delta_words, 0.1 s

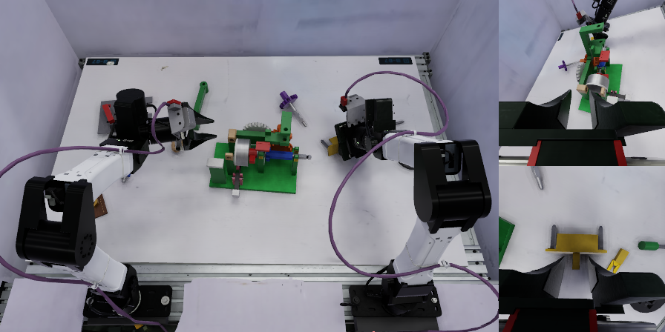R 256 928 569, -25 77 59, 93 1 38, 43. L -109 763 526, 95 17 26, 20 32 -93, 34. Camera 955, -2 88 48, 100 2 0

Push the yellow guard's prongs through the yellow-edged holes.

R down 1 tipaway 0 close 1 L right 0 tipaway 0 open 1
